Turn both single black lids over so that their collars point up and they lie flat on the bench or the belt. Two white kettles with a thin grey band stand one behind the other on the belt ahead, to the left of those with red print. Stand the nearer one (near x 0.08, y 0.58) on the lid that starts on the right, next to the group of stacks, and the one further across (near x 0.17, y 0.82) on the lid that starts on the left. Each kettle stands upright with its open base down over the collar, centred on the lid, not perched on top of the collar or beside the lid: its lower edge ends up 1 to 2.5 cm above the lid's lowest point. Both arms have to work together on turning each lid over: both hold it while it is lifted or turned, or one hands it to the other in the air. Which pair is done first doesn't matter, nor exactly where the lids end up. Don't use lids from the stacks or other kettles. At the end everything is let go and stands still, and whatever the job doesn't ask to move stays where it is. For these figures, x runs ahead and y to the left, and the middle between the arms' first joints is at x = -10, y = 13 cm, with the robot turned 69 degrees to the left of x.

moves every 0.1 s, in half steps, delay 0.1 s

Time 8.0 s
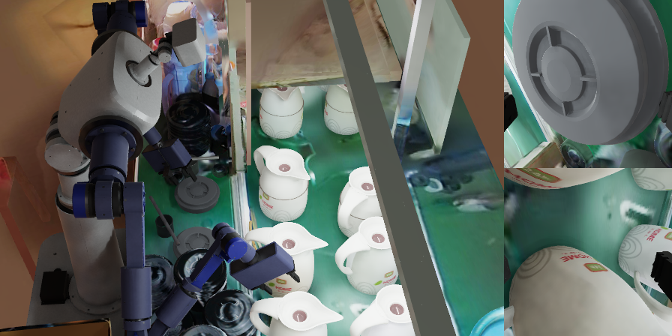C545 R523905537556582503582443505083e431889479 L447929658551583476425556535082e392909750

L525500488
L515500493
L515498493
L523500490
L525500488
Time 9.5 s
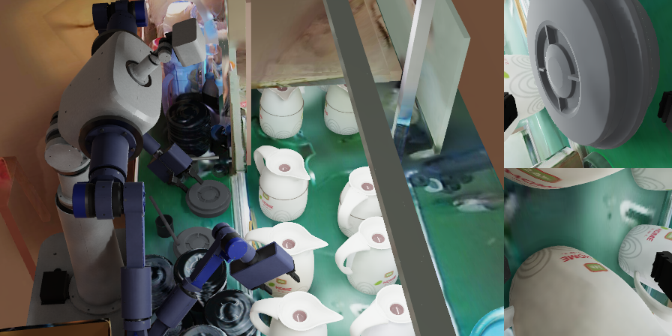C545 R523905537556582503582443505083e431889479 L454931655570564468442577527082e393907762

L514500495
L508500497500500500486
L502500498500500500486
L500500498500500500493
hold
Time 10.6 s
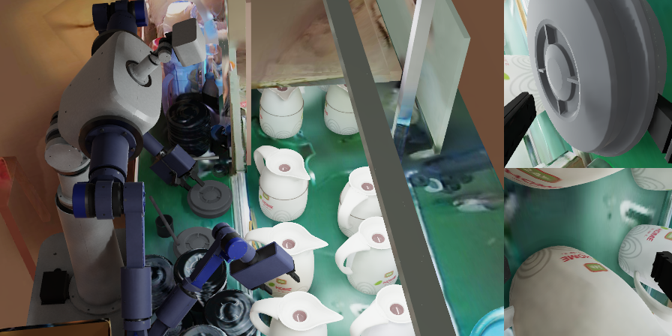C545 R523905537556582503582443505083e431889479 L456931654570564468442577527056e394907761

L492500503500500500484
L492500503500500500479
L492500505500500500484
L494500504500500500467
L496502502500500500471
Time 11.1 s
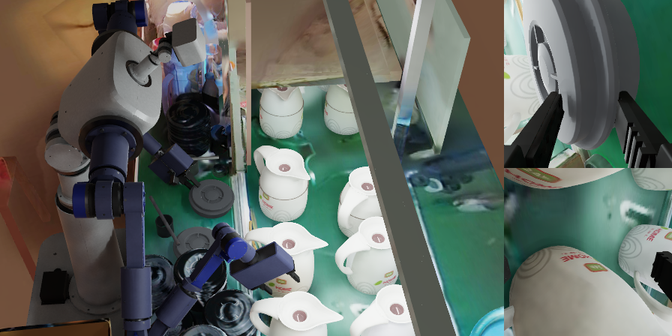C545 R523905537556582503582443505083e431889479 L454931655570564467442577527025e393907762

L498500500500500500476
L500500500500500500476
L498494502500500500476
L496486502
L494476502496504494490
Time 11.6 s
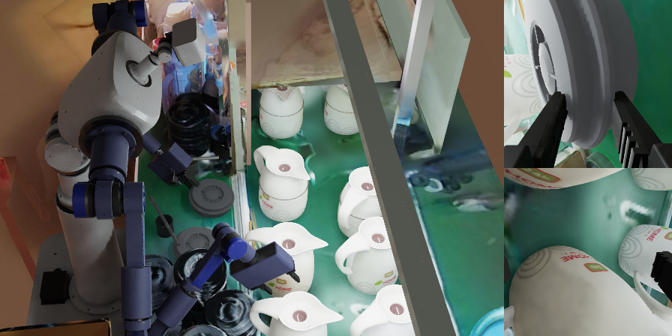C545 R523905537556582503582443505083e431889479 L454930655570564468442577527024e393906764

L494470502493506489490
L490466505485502491478
L487462507478498493479
L483464509474494496480
L481464509472492500480
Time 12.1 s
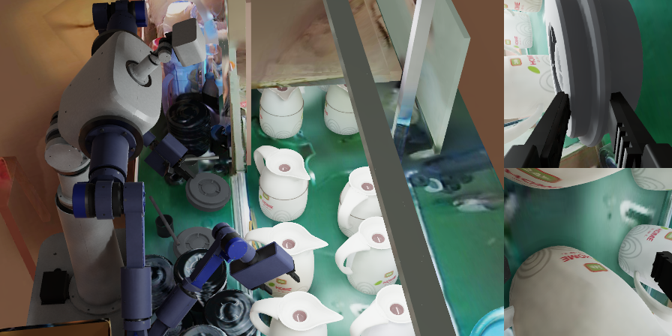C545 R523905537556582503582443505083e431889479 L451920657575552458448585513021e390903771

L481468509472492504490
L481472509470492506490
L483476507472490506490
L485480507471490508490
L488484505471490508490
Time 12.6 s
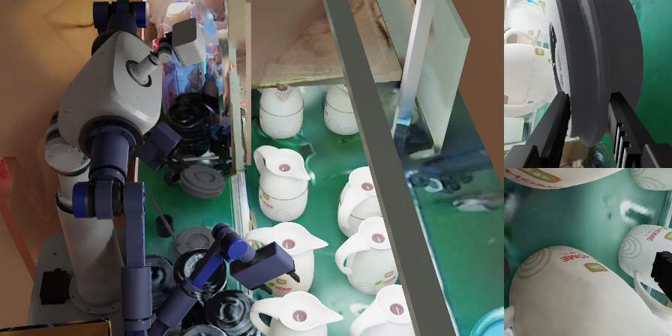C545 R523905537556582503582443505083e431889479 L446912658576543451443581483020e384899779

L490488505473490510490
L496494504450476529490
L500500500429462547490
L498502500427462549490
L498500500427460549490
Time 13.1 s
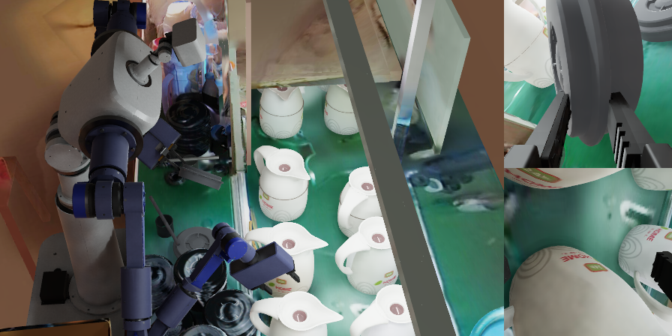C545 R523905537556582503582443505083e431889479 L444911659576540449436537433020e378897781

L498500500460478527490
L498500500494498506490
hold
hold
hold
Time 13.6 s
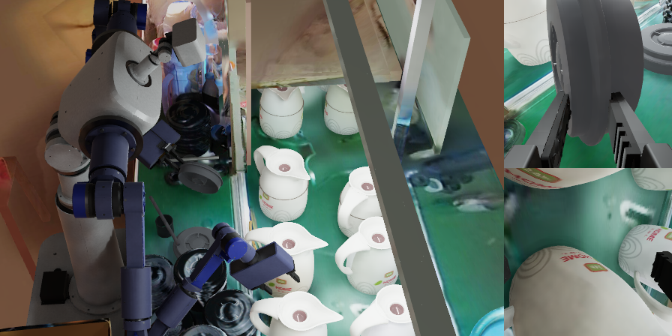C545 R523905537556582503582443505083e433889479 L444912659576541449439515422020e374896781

hold
R506474500
R512446501
R516436501
R516438501
R516436501
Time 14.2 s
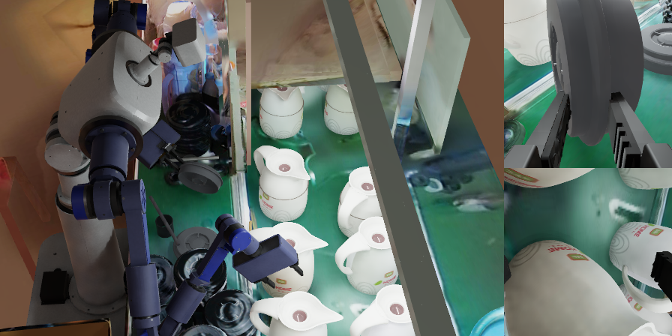C545 R525894537556583502583444505083e443886481 L444912659575541449439515422020e374896781

R516436501
R518440531498486506500
R520446559497474512500
R521444568497470514500e598446533
R519442569497470514500e594436532
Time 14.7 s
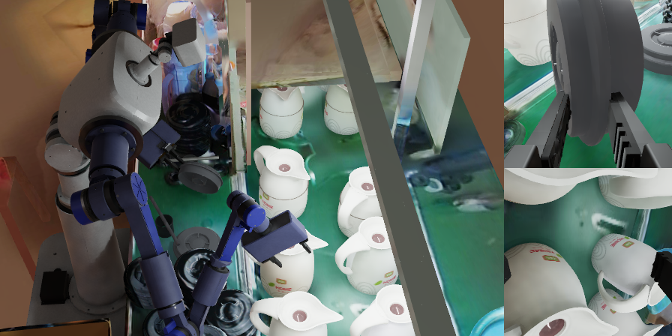C545 R530878547549587509585451519083e464877487 L444912659575541449439515422020e374896781

R519442567497470514500
R519444567497470514500
R511466539500484506500e543458519
R503490510e511478493
hold
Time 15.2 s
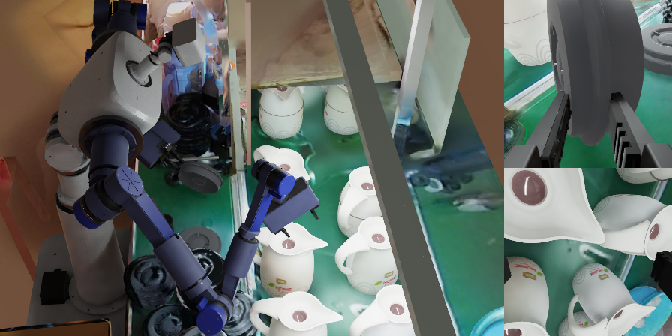C545 R534868559539591516584458536083e480866495 L444912659575541449439515422020e374896781

hold
hold
R497504514500496502500e504500506
R489516547503482508500e509502517
R476532593509466513500e512504527
R457544629513454519500e516504537
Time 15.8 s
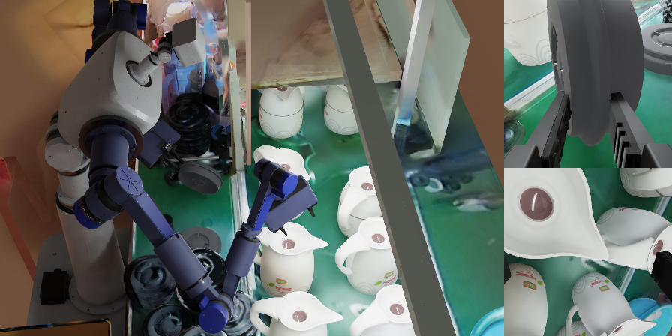C545 R531872570531592523580462545083e482866498 L444912659575541449439515422020e374896781

R435550656514446523500e521502548
R412552670518442527500e522502556
R390554673520440529500e522500560
R373552662518442531500e522496562
R364550645516446531500e522492564
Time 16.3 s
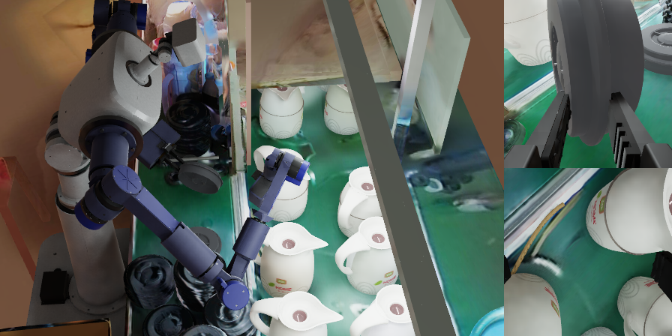C545 R505887614487589544555469578083e487866512 L444912659575541449439515422020e374896781

R367546625516454529500e520490559
R375544602512462529500e518488553
R392540579506470524500e517488549
R414534558505478518500e513488541
R439528538503486512500e508490529
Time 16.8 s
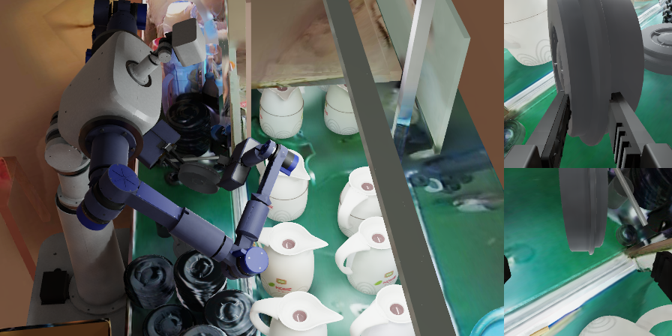C545 R474898640452576543534471589083e491863525 L444912659575541449439515422020e374896781

R467518520502494506500e505494516
R489506507e502498506
hold
hold
hold
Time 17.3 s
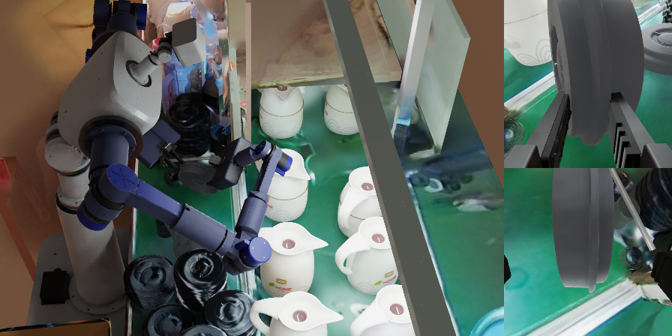C545 R470900642448575542532471590083e492863529 L444912659575541449439515422020e374896781

hold
R491512507498498502500e497506512
R477536520496496504500e494516530
R472540522496496504500e492518532
R485520511e495510516
R498504504
hold
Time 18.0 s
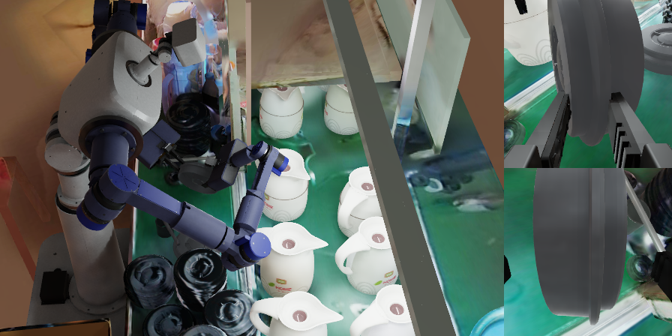C545 R466906646446574539530474592083e491865533 L444912659575541449439515422020e374896781

hold
hold
R498502500500500500481
R498504500500500500481
R498502502500500500491
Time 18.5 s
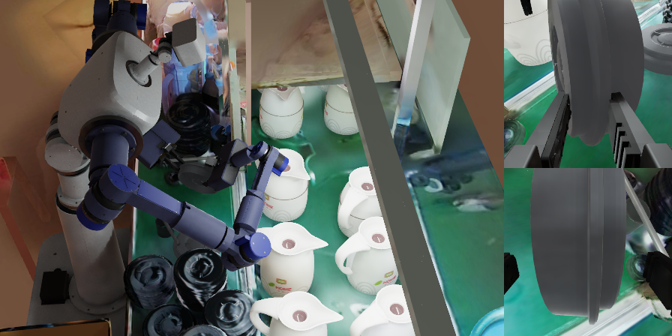C545 R466906646446574539531474592067e491865533 L444912659575541449439515422020e374896781

R498502502500500500480
R498504502500500500481
R498504502500500500491
R498502500500500500460
R500500500500500500460
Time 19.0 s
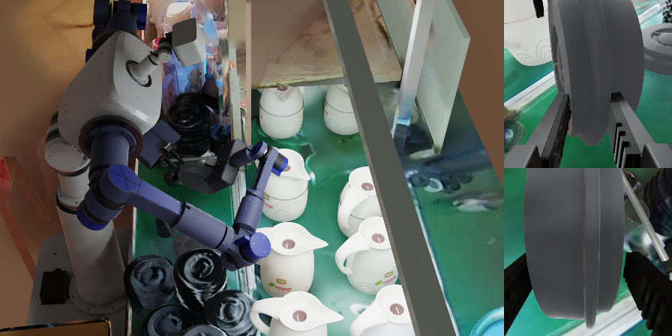C545 R465907646446574539531474592042e491865533 L444912659576541449439515422020e374896781

R500500500500500500460
R500500500500500500460
R500500500500500500460
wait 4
L500500500500500498525
L498498500500500498525
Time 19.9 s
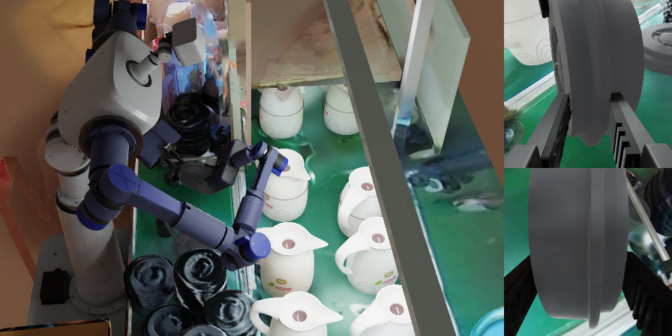C545 R465907646446575539530474592042e491865533 L444911659576540449439516422027e374895782

L494494506500500500540
L487492509500500502527
L479486513500500500525
L475482516500500500514
L471480520500498500505
